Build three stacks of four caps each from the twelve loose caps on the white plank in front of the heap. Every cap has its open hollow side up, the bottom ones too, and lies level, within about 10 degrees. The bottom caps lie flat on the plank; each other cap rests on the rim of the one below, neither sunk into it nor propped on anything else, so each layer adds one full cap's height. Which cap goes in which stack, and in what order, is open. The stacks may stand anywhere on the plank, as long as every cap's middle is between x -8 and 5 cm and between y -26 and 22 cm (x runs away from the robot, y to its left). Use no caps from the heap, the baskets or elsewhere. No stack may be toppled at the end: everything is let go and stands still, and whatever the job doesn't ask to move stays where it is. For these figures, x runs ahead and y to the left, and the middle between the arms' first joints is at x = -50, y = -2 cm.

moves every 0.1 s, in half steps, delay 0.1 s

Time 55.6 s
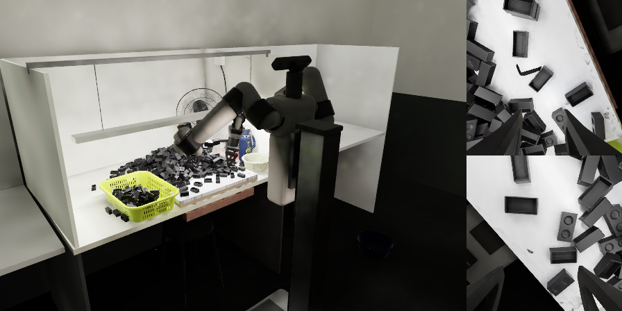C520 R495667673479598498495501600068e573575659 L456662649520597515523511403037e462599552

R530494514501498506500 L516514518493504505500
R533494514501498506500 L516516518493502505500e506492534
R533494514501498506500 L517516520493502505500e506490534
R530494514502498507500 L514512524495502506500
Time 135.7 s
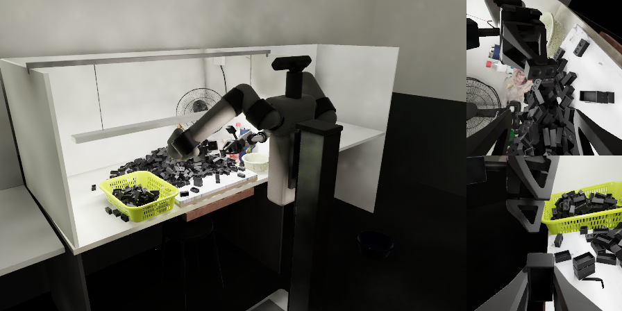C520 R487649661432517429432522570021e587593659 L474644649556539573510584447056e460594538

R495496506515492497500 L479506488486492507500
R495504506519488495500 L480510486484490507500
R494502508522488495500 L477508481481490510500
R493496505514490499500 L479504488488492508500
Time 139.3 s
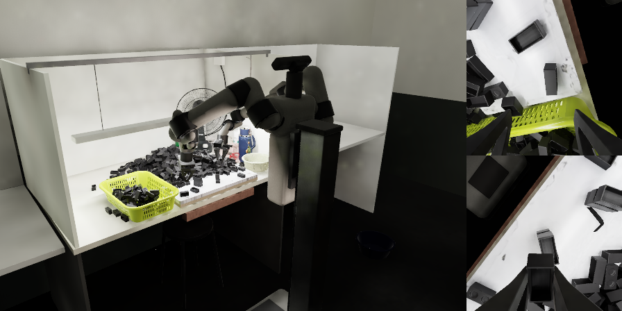C520 R484665666490596472402495518021e564573656 L444669625489599508531511405056e458580540

R486496501514492499500 L490516499486492507500
R489500504520490498500 L488522495482490509500
R489500501520490498500 L493524499484492510500
R486496498516490500500 L496520502488494508500
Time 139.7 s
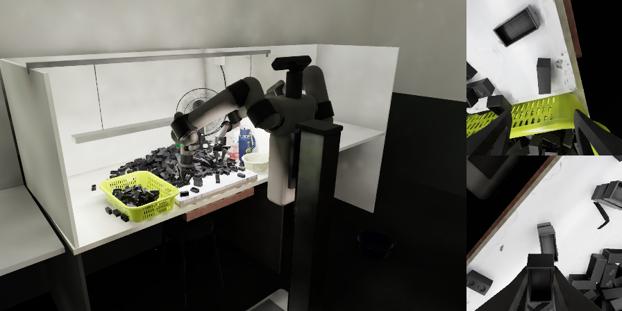C520 R484667666495598483401497511021e561571655 L443673624484599496536503407056e459583545

R486494501514492499500 L496518502493496505500
R492496501514494499500 L495516503
R491496498511492499500e496498499 L496518499
R490496499511492499500e496500499 L497520497
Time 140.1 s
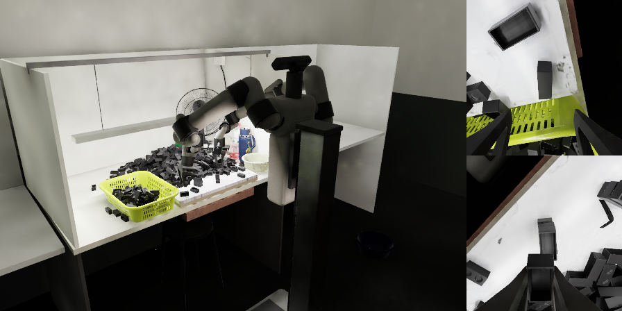C520 R483668667498600493400499505021e559570654 L442676624481598492538500407056e459585549

R490496502511496499500 L497520500
R493500496508496499500 L496518502
R497498495506496499500 L496512505
R496500499 L496506505
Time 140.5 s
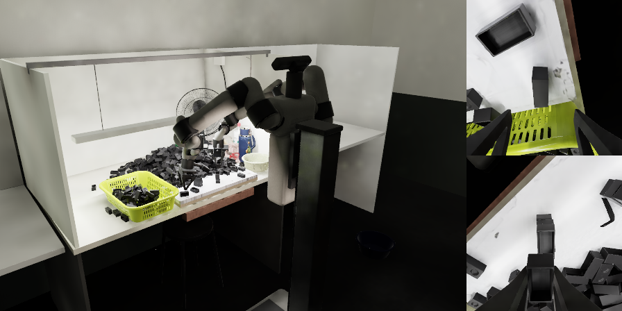C520 R483668667499600499400499501021e558570653 L442679623481598490539498408056e460587549

R494500501 L495502506
R493502499 L496502505
R493504502 L496502505
R494506501 L496502505
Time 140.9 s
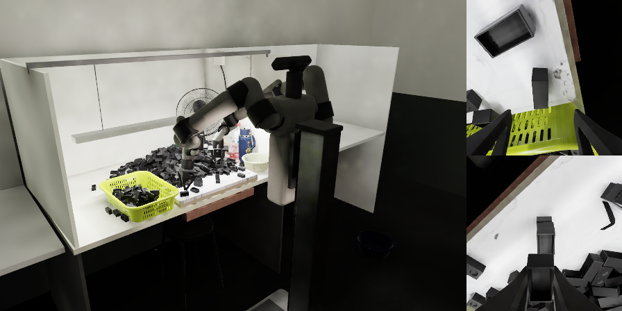C520 R482669666500600500400500500021e558570653 L443679623481598490539498408056e460587549

R495506503 L496502505
R495506503 L496502505
R495506503 L497502503
R494506501
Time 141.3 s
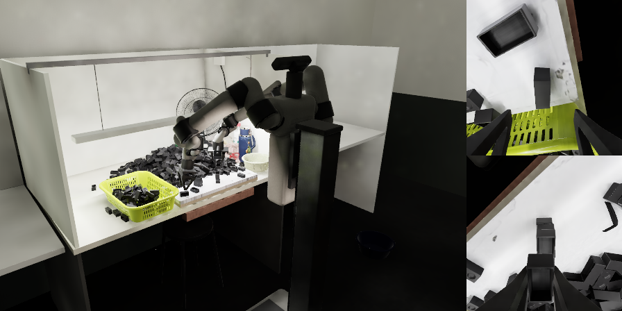C520 R482671666500600500400500500021e557572653 L442679624481598491538499408056e460587549

R494504501
R494504501
R493502502
R494500501
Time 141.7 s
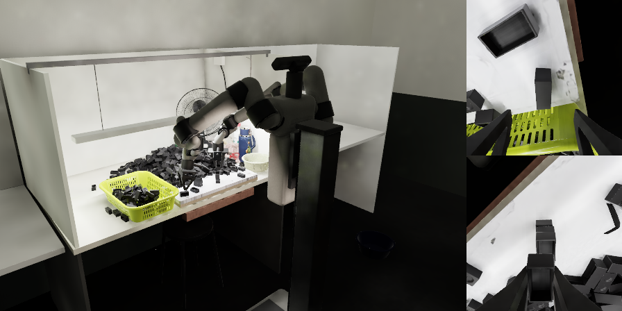C520 R482672666500600500400500500021e557572653 L442679624481598491538499408056e460588550

R494498501
R494496501
R494496501
R494496501
R494496501
R494496501
R494496501
R496498502
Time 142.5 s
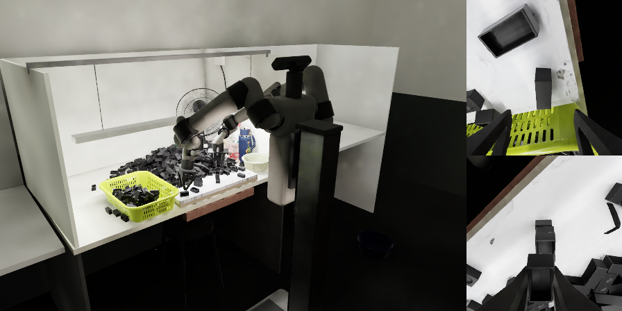C520 R482673666499600500400499500021e557573653 L442679624481598491538499408056e460588550

hold
hold
R497498503
R497498503
R499498502
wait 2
R498504496 L500508500500500500495
R497506495 L500514500500498500495
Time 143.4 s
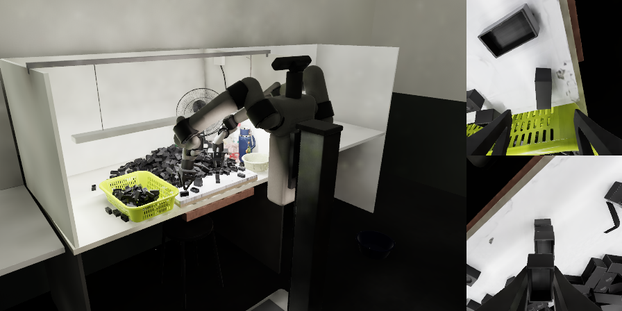C520 R482673666499600500400499500021e557573653 L442680624481598491538500408056e460588550

R497508495 L503516500500498500490
R500510497 L504514501500500500490
R500510497 L502510501500500500490
R500510497 L500510500500498500490
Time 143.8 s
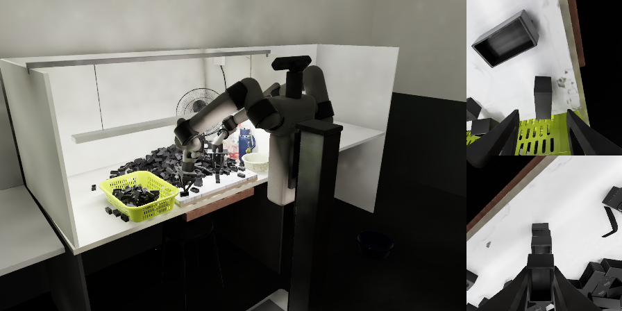C520 R481674665499600500400499500021e556574653 L443683624481598491539499408041e460590550

R498506499 L500506500500498500492
R502506501 L500506500
R502504504 L499506502
R502506501 L500508500
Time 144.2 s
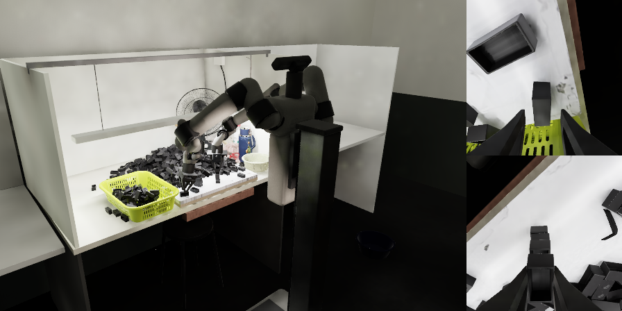C520 R481674665499600500400499500021e556574652 L443684624481598491539499408032e461591551

R502506501 L500508500
R500504500 L500508500
R500504503 L498508499
R500504503 L499508502
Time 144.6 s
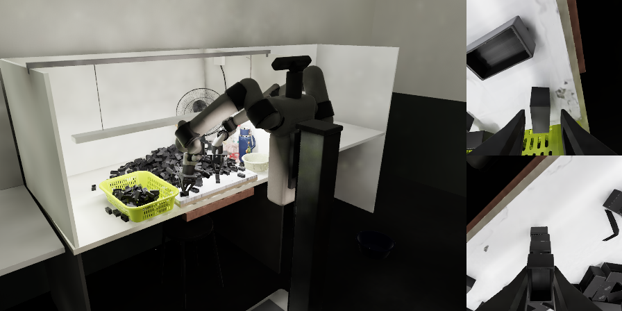C520 R481675665499600500400499500021e556575652 L443686624481598491539499408032e461592551

R502506501 L499508502
R501506498 L500508503
R502506501 L500506503
L497504503
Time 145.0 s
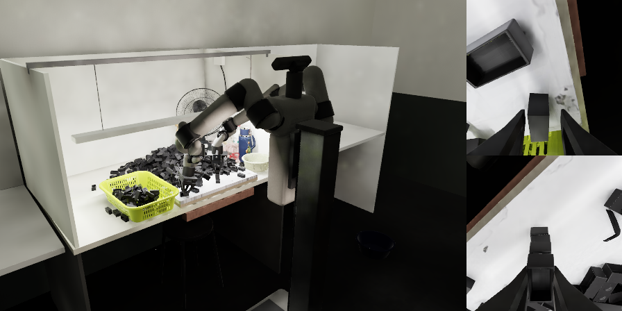C520 R481676665499600500400499500021e555575652 L443688623481598490539499408032e461593552

L497500503
L497498503
L499496504
L499498504
L499498504
L499498504
L497496503
L497496503
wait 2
R500504500 L499498502501500498495
R498506499 L499498502501500498495
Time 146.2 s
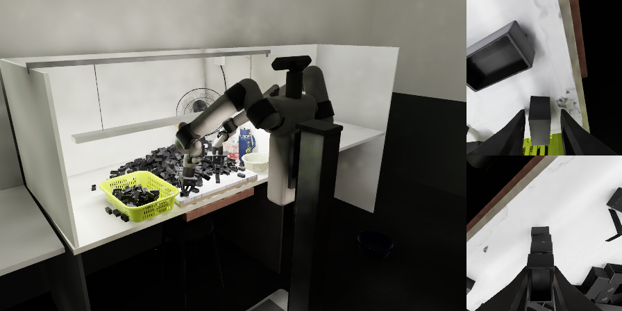C520 R481676665499600500400499500021e555576652 L443689624481598491540499408031e462593552

R500508497 L500500500500500500490
R500504497 L501500498500500500490
L501502496500500500490
L501502496500500500491
